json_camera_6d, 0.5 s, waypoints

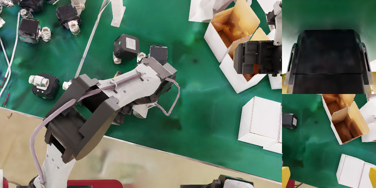R 266 -78 608, -1 -15 99, 100 -2 1, 94. L -93 17 866, -63 12 77, -25 90 -35, 91. Camera 864, 2 -36 -93
{"right": {"position": [0.266, -0.078, 0.608], "rotation": [-0.018, -0.988, -0.154, 1.000, -0.020, 0.010], "gripper": 0.094}, "left": {"position": [-0.093, 0.017, 0.866], "rotation": [0.737, 0.411, 0.537, -0.251, 0.904, -0.347], "gripper": 0.091}}

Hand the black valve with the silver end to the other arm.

{"right": {"position": [0.266, -0.078, 0.609], "rotation": [-0.019, -0.988, -0.153, 1.000, -0.021, 0.010], "gripper": 0.094}, "left": {"position": [-0.092, -0.049, 0.750], "rotation": [0.896, 0.270, 0.353, -0.167, 0.940, -0.297], "gripper": 0.092}}
